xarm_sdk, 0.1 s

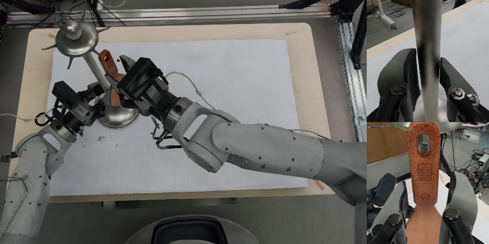R 476 185 354, 62 79 0, 79 -62 0, 23. L 531 254 143, 74 -67 0, -67 -74 0, 19. Camera 192 54 906, 30 -1 -95, -3 -100 0
right.set_servo_cartesian([475.9, 184.9, 353.7, 28.9, -89.7, -157.0])
right.set_gripper_position(154)
left.set_servo_cartesian([531.1, 253.7, 143.2, -51.1, -89.7, -170.8])
left.set_gripper_position(129)

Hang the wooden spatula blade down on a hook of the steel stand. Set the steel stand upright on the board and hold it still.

right.set_servo_cartesian([482.1, 192.7, 351.9, 54.6, -89.7, -182.8])
right.set_gripper_position(0)
left.set_servo_cartesian([531.0, 253.7, 143.2, -52.6, -89.7, -169.3])
left.set_gripper_position(0)
